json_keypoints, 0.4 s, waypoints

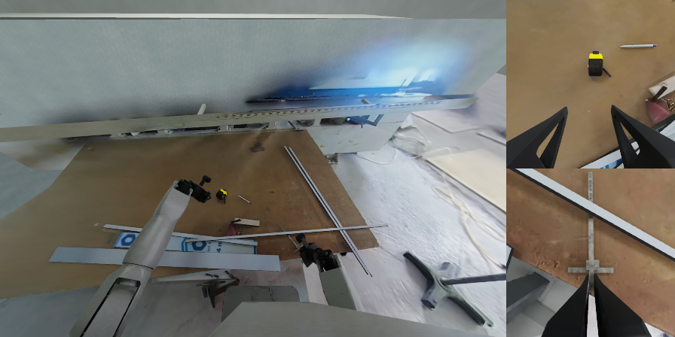R 327 -208 25, 36 23 -90, 55 -83 0, 8. L 604 348 149, 34 -22 -92, -57 -82 -1, 69. Base. Camera 159 59 912, 65 0 -76, 0 -100 0
{"right": {"points": [283.6, -235.8, 133.9, 319.0, -196.3, 25.4, 334.3, -219.3, 25.5]}, "left": {"points": [563.5, 374.7, 258.4, 578.8, 312.0, 148.0, 629.3, 384.9, 149.1]}, "base": [0.0, 0.0, 0.000]}

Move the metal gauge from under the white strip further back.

{"right": {"points": [208.5, -279.6, 140.5, 245.6, -242.2, 32.2, 256.6, -259.0, 32.0]}, "left": {"points": [563.7, 375.0, 258.6, 578.8, 311.6, 148.3, 629.8, 385.6, 149.4]}}
